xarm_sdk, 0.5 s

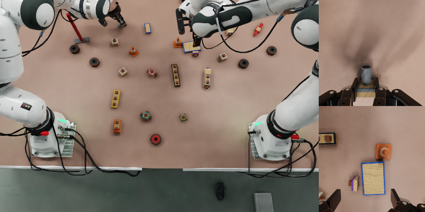R 439 -163 100, 0 -1 -100, 99 12 0, 89. L 600 221 17, 14 -23 -96, 85 53 0, 32. Camera -264 -1 1123, 31 1 -95, 1 -100 0
right.set_servo_cartesian([439.2, -163.1, 99.6, -180.0, 0.3, 97.1])
right.set_gripper_position(846)
left.set_servo_cartesian([600.5, 221.4, 16.9, -180.0, 15.5, 122.2])
left.set_gripper_position(300)

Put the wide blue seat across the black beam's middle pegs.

right.set_servo_cartesian([450.3, -156.5, 71.6, -180.2, 0.0, 97.2])
right.set_gripper_position(849)
left.set_servo_cartesian([599.4, 222.5, 15.1, -180.0, 15.4, 122.3])
left.set_gripper_position(3)
